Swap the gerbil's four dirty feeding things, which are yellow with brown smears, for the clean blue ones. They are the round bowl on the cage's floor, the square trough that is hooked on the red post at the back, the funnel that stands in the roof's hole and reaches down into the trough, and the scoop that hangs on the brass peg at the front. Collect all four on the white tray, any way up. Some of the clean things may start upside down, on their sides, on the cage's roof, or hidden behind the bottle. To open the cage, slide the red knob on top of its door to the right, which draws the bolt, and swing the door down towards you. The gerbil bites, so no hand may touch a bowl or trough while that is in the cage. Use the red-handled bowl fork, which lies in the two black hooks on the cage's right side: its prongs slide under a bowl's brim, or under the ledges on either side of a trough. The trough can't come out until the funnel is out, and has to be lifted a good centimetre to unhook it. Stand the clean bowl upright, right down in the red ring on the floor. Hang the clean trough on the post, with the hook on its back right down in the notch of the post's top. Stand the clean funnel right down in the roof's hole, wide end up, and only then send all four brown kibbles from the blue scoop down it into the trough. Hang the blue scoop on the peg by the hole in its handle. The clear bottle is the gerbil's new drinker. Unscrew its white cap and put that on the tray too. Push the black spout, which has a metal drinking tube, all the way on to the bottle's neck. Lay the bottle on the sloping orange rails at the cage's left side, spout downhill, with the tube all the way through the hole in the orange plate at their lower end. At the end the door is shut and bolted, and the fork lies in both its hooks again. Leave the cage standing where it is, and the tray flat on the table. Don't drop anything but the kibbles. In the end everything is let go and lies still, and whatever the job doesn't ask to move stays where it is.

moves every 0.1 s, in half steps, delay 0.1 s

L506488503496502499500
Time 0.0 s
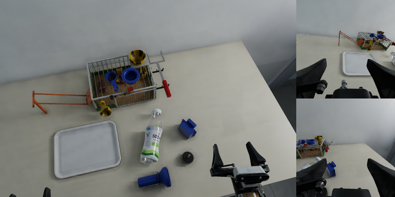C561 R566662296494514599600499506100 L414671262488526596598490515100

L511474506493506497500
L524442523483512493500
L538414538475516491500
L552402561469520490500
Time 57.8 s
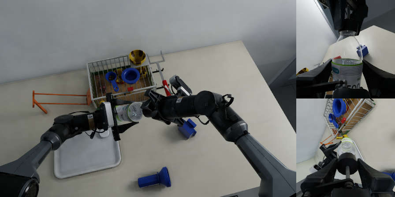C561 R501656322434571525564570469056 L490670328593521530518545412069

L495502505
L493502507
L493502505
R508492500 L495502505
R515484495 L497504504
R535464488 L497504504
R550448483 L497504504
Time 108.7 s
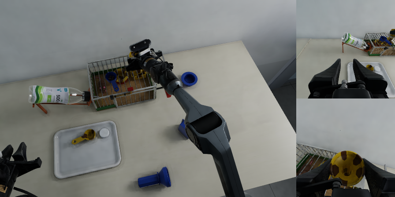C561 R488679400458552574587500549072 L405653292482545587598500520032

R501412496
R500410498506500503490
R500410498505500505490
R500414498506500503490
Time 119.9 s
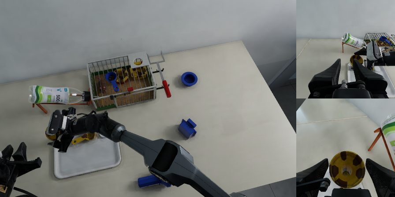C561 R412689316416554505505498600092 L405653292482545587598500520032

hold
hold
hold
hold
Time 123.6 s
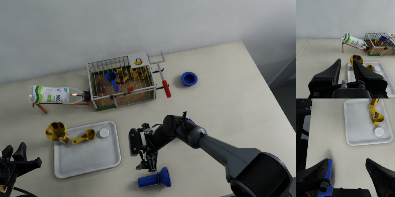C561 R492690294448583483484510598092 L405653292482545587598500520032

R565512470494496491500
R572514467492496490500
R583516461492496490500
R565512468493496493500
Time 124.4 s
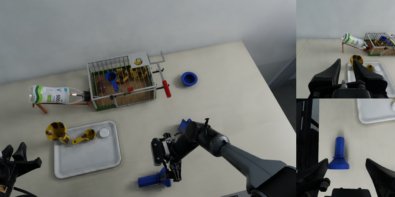C561 R512694286456586476484519597092 L405653292482545587598500520032

R539510477495500495500
R532506480
R528506481496500497500
R525506484
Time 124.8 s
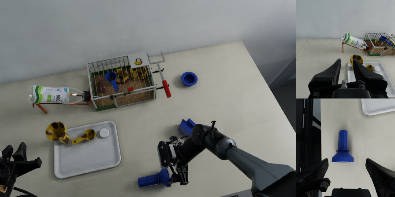C561 R517695284458587475486521597092 L405653292482545587598500520032

R523506484496500497500
R523506484494500497500
R523506484
R519504485
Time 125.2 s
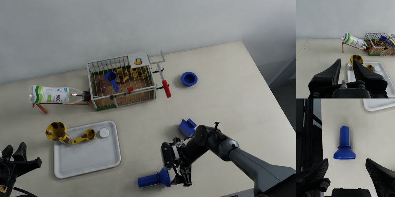C561 R520696283459587474487522597092 L405653292482545587598500520032

R514504489
R510502490
R508502489
R506502489
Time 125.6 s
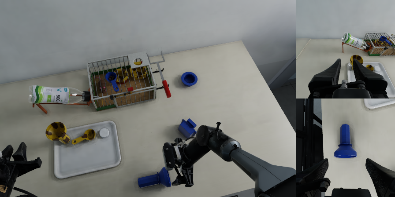C561 R521696282459587474487523596092 L405653292482545587598500520032

R506502489
R505500493
R503500494
hold
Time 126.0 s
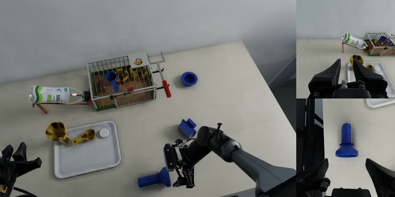C561 R522696281459587473487524596092 L405653292482545587598500520032

hold
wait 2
R496506499
R494512497
R487526493
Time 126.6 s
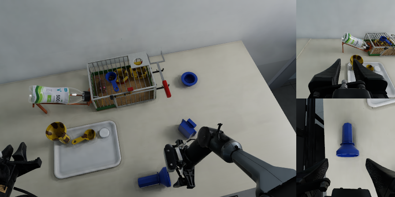C561 R522696281459587472486524596092 L405653292482545587598500520032

R481538492
R481536494
R482532497
R482530497
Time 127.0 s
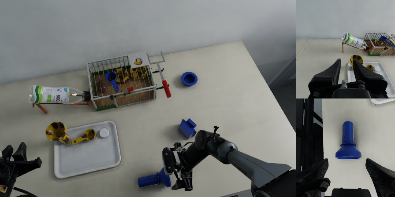C561 R521701279460587473486524596092 L405653292482545587598500520032

R484528497
R486524497
R488522498
R490518498
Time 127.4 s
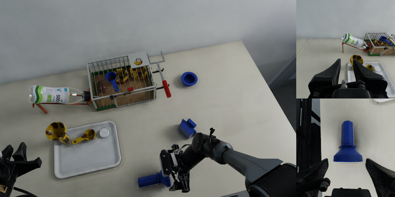C561 R519704278459587473486523596092 L405653292482545587598500520032

R490518498
R490520498
R490518498
R492514498
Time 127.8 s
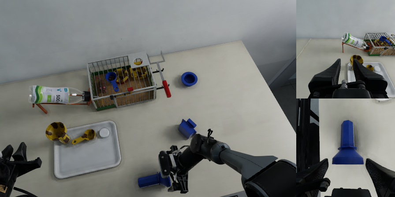C561 R518706278459587473486523596092 L405653292482545587598500520032

R494510499
R496508499
R496508499
R496508499498500500465
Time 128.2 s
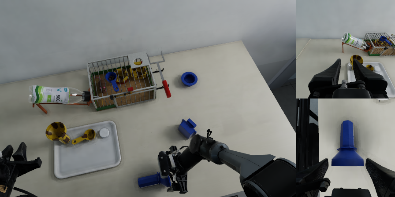C561 R518707278459587473486523596092 L405653292482545587598500520032

R498506500498500500465
R498502500500500500479
R500500500500500500487
R500500500500500500486
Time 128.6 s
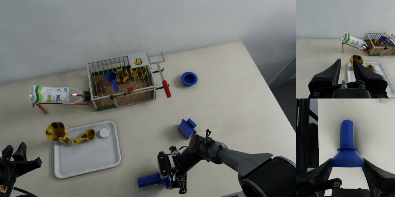C561 R518708278459587473486524596072 L405653292482545587598500520032

R500500500500500500486
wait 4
R500488500
R500476500
R503448515504498499490
R507420528511494498490
R524412557524490492490
R542420579533488486490
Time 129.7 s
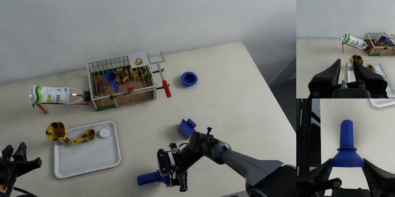C561 R518700280460588475484521597072 L405653292482545587598500520032

R555434584534490482490
R561444577532492480490
R555450563528494481490
R558452558528496479490
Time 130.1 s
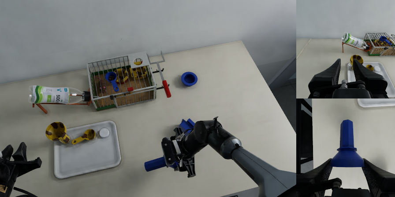C561 R524691293470595488478505597072 L405653292482545587598500520032

R564452557529496477490
R563454555526498479490
R567454554525500476490
R571452554525500474490
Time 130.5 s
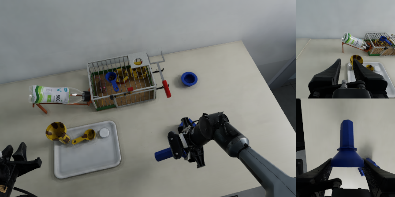C561 R533685301481598500474495597072 L405653292482545587598500520032

R568454550523502476490
R574454551523502474490
R578454552524504472490
R574456549522504472490
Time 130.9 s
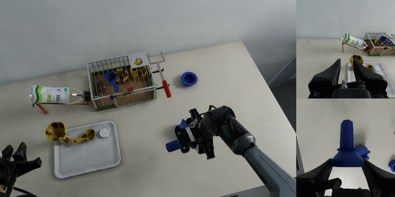C561 R543680308494599510472488595072 L405653292482545587598500520032

R578454550522504470490
R580454550522506470490
R576456547520506471490
R578456548520506469490
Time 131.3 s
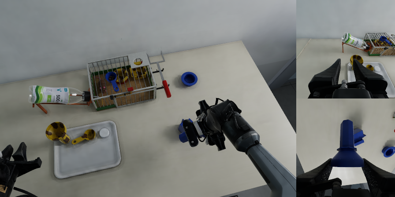C561 R553676315509598520469484594072 L405653292482545587598500520032

R582458550519506467490
R578464548516506468490
R580466552514506468490
R581466554515506466490
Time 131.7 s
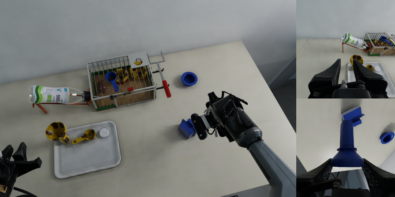C561 R564671323525593528466482592072 L405653292482545587598500520032

R576468551516506468490
R577470555514504468490
R578470562515502466490
R572472563514500468490
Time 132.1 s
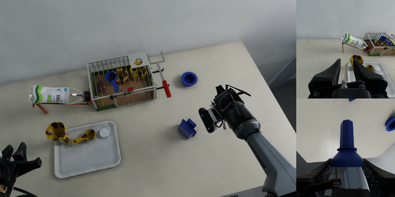C561 R575670330541586531464484592072 L405653292482545587598500520032

R571478566514498468490
R570482570512496468490
R568484570512496468490
R564494571510492469490
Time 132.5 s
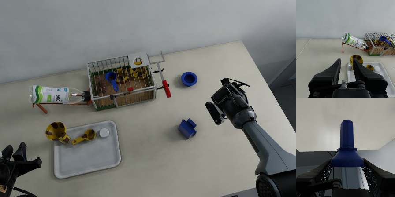C561 R585670339554577534459488590072 L405653292482545587598500520032

R561502573510490469490
R559506574508488471490
R542496555508492479490
R534500547507492485490
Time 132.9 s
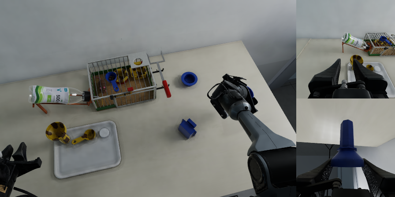C561 R593674350562568539451494587072 L405653292482545587598500520032

R531502542505492487490
R531506542505490487490
R527504538504492489490
R524498533506494491490
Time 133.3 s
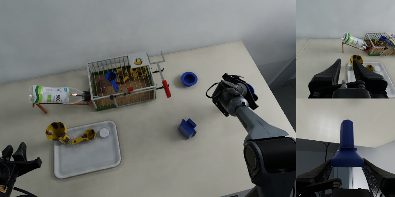C561 R596679355563565542446499584072 L405653292482545587598500520032

R521494528506494491490
R518486522507496493490
R517486519507498495490
R517488518507498495490
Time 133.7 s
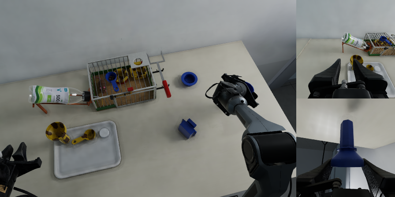C561 R597682358564564544443501582072 L405653292482545587598501520032

R517490519505498495490
R517492519505498495490
R517490519505498495490
R515484515507498495490
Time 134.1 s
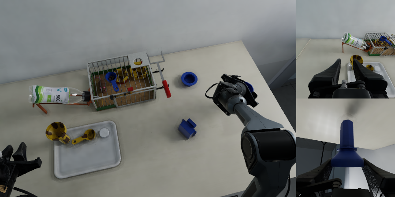C561 R598684360564563544441502581072 L405653292482545587598501520032

R514480513507500497490
R512478510507500497490
R513478509507502497490
R511478508507502497490
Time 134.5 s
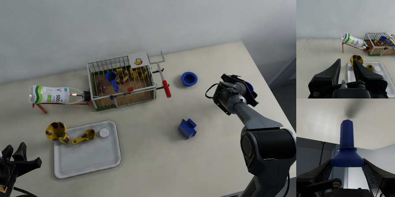C561 R598684360563563545441502581072 L405653292482545587598501520032

R511478508507502497490
R511482506505500497490
R507486503
R506490501
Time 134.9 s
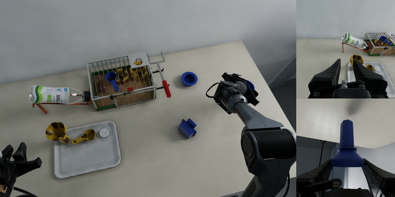C561 R600683361564562546441502581072 L405653292482545587598501520032

R502492500
R500494500
R500494500
R500496500
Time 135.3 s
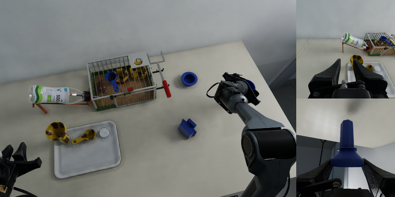C561 R600682361564561546441502581072 L405653292482545587598501520032

hold
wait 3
R500502500
R500506500
R500516500
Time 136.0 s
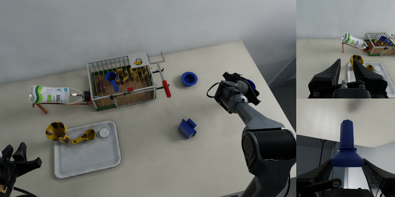C561 R600682361564561546441501581072 L405653292482545587598501520032

R500524502
R498528500
R498536498
R497538495
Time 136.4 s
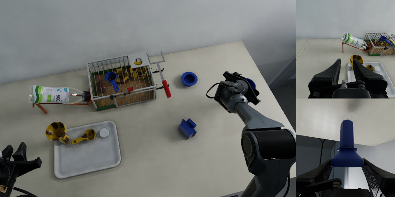C561 R600682362565560547441499581072 L405653292482545587598501520032

R497540495
R496536497
R496534497496500499490
R497532495
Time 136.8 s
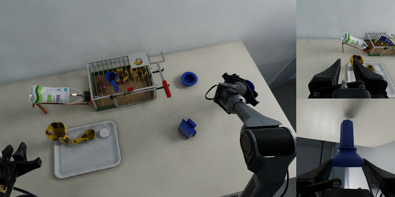C561 R600685362565560547441499581072 L405653292482545587598501520032

R497528495
R497526495
R495522495494498501490
R495522495494498501490
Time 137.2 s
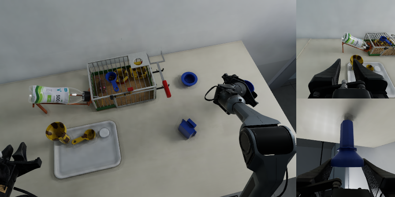C561 R601686362565559547442499581072 L405653292482545587598501520032

R495522495494498501522
R495522495494500501522
R495518495496500501514
R497514495
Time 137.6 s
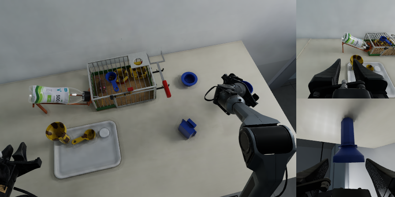C561 R601687362565560547442500581092 L405653292482545587598501520032

R496508497
R498504500
hold
hold
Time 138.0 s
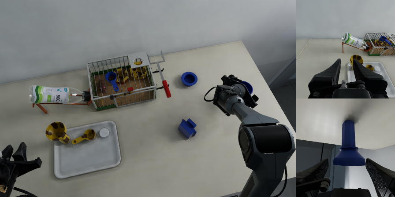C561 R601688362565560546442501581092 L405653292482545587598501520032

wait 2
R493494495
R486488489
R466470475
R450448462
R437454455497500504500
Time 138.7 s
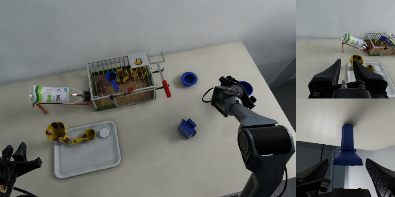C561 R597687360564561546441500581092 L405653292482545587598501520032

R432472452492500509500
R439490456490502510500
R439504458487502514500
R435512457486500518500
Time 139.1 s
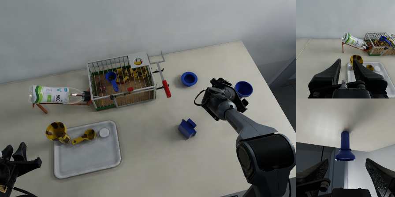C561 R585684353561566544441500581092 L405653292482545587598501520032

R433518457486500520500
R429520456484498519494
R429518454484498519494
R429516454484498519500
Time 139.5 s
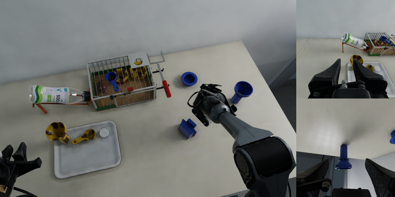C561 R573688347552576539441500581088 L405653292482545587598501520032

R430516452484498519500
R428514450484496519500
R430514450484496519500
R431512448484494519495
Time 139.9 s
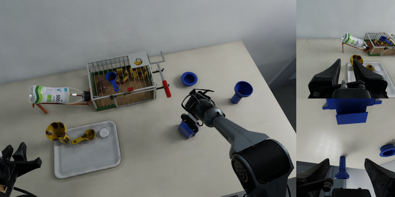C561 R559692339541586532439500579087 L405653292482545587598501520032

R429510446482494519495
R431508446482494519500
R454504463488496512500
R461500468490496510500
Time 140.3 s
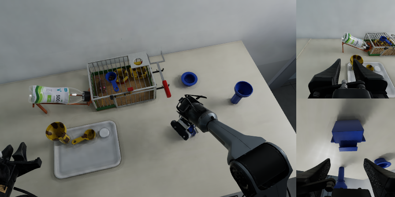C561 R549694332532591525437501578082 L405653292482545587598501520032

R463498469492496511500
R465498469492496511500
R469498472492496509500
R474498475493496507500
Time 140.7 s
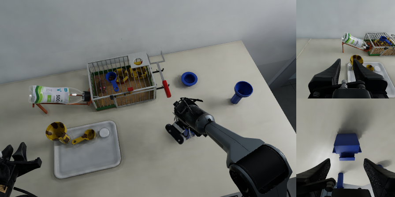C561 R543695328526594521436500577082 L405653292482545587598501520032

R479496480495496507500
R489494486
R490494486
R489494486497498504500
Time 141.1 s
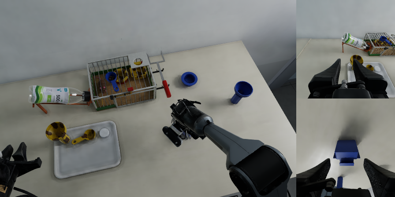C561 R540696325523596519435500576082 L405653292482545587598501520032

R487494485
R485494485497498506500
R488494488
R494494491
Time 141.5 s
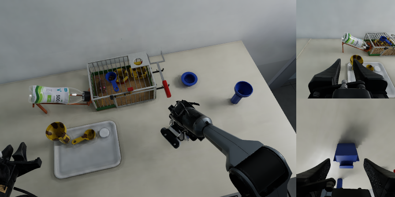C561 R538696324521596518435500576082 L405653292482545587598501520032

R497494493
R499494494
R501492496
R501494496
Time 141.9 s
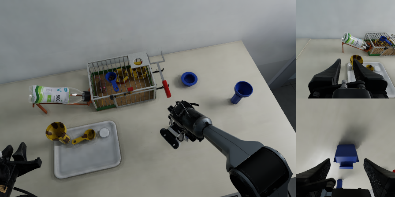C561 R537696323520596518435500576082 L405653292482545587598501520032

R501496496
hold
hold
hold
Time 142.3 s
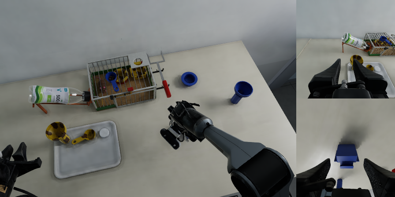C561 R537695323520596518434500575082 L405653292482545587598501520032

hold
R502506502
R502512502
R503524505
R505534507
R502534511
R504534511
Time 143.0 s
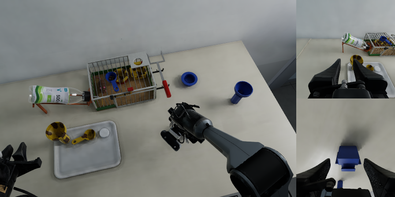C561 R538698321520597517434501575082 L405653292482545587598501520032

R508530514
R510528514
R510526512500500498500
R508524512
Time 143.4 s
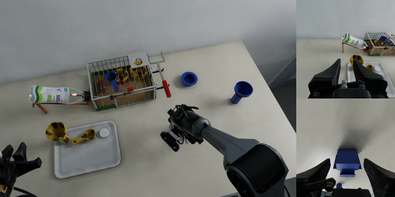C561 R537701322519597517433500575082 L405653292482545587598501520032

R508524512
R510524512
R508520510
R508514510
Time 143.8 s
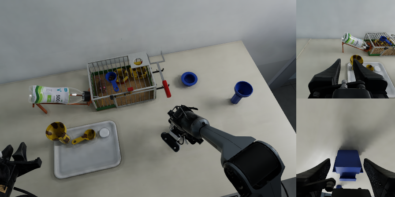C561 R538704322520597516433501574082 L405653292482545587598501520032

R506510509
R506508509
R507508507502502500463
R506508509502500500463
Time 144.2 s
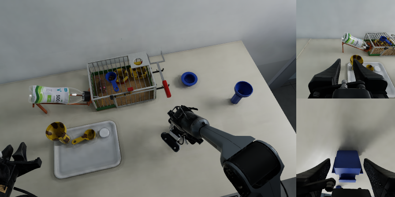C561 R538704323519597517433501574075 L405653292482545587598501520032

R505506507502500500478
R503506505500500500486
R504506503500500500486
R502506500500500500486
